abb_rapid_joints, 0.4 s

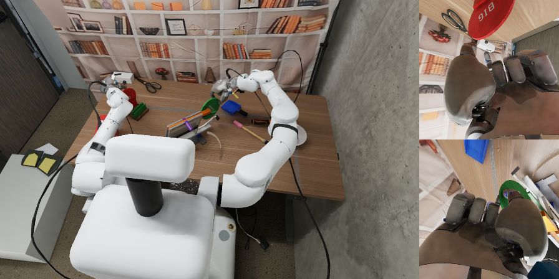R joints 26 -35 -92 -52 -19 45 13, 673 -86 189, 12 -3 -99, -74 -67 -7, 5, tips -57 -159 226, -55 -170 226, -31 -148 132, -10 -150 128, 9 -157 121. L joints 28 33 18 -89 21 61 4, 727 465 197, 52 -12 -85, 31 95 6, 26, tips -58 152 217, -58 189 218, -28 156 122, -8 158 118, 12 163 109. Camera -287 -155 1106, 61 7 -79, 11 -99 0
T_ROB_R: MoveAbsJ [26.3,-35.5,-92.5,-51.6,-19.3,44.8,13.2], vmax, fine, tool0;
T_ROB_R: g_MoveTo 5.2;
T_ROB_R: Set_thumb [-57.4,-158.8,225.6];
T_ROB_R: Set_index [-54.6,-170.4,225.6];
T_ROB_R: Set_middle [-30.9,-147.9,132.3];
T_ROB_R: Set_ring [-9.9,-149.6,128.4];
T_ROB_R: Set_little [9.3,-156.7,120.9];
T_ROB_L: MoveAbsJ [28.0,33.0,17.8,-88.7,20.7,61.3,4.0], vmax, fine, tool0;
T_ROB_L: g_MoveTo 26.0;
T_ROB_L: Set_thumb [-58.3,152.3,216.9];
T_ROB_L: Set_index [-57.9,188.7,218.0];
T_ROB_L: Set_middle [-28.3,155.9,121.7];
T_ROB_L: Set_ring [-7.9,158.4,118.0];
T_ROB_L: Set_little [12.2,163.0,108.7];

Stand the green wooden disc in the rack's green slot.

T_ROB_R: MoveAbsJ [26.7,-34.5,-91.7,-50.2,-19.0,44.7,12.3], vmax, fine, tool0;
T_ROB_R: g_MoveTo 0.0;
T_ROB_R: Set_thumb [-57.5,-158.5,225.8];
T_ROB_R: Set_index [-54.7,-170.6,225.7];
T_ROB_R: Set_ring [-9.9,-149.7,128.4];
T_ROB_L: g_MoveTo 28.2;
T_ROB_L: Set_thumb [-58.4,152.4,216.8];
T_ROB_L: Set_index [-57.6,188.0,217.8];
T_ROB_L: Set_middle [-28.4,155.9,121.6];
